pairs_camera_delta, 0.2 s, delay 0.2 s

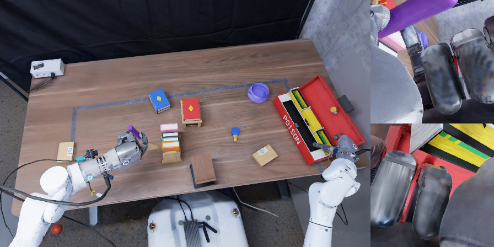R 577 84 1029, -9 13 99, -95 27 -12, 82, tips -65 -118 239, -62 -216 240, -25 -147 137, -3 -149 134, 15 -155 126. L -170 42 878, 3 -73 69, 94 -22 -28, 14, tips -67 156 224, -70 181 226, -35 153 129, -16 156 127, 5 164 120. Camera 1038, 0 -44 -90

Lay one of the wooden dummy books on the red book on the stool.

R: position x=-20 y=-41 z=-21 rotation rx=-2.7 ry=+0.2 rz=-8.6 grip=+3 thumb thumb_x=+0 thumb_y=+0 thumb_z=+0 index index_x=+0 index_y=+0 index_z=+0 | L: position x=+0 y=+0 z=+0 grip=-14 thumb thumb_x=+0 thumb_y=+0 thumb_z=+0 index index_x=+0 index_y=-1 index_z=+0
